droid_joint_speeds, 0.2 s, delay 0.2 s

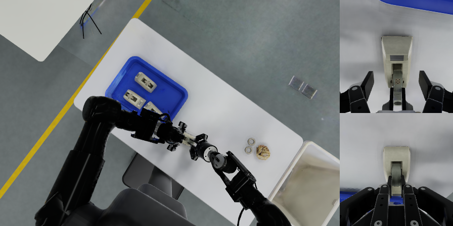R joints 63 -4 -25 63 51 -13 -21, 272 -8 72, -6 42 -91, -99 -14 0, 18. L joints -62 9 18 -78 118 -28 -5, 262 50 77, 4 -34 -94, 99 14 -1, 71. Camera 306 148 1003, 3 2 -100, 56 -83 0

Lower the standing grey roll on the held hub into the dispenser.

[0.01, 0.01, -0.02, -0.01, 0.02, 0.01, 0.00, 1.00, 0.00, 0.00, 0.00, 0.00, 0.00, 0.00, 0.00, 0.18]
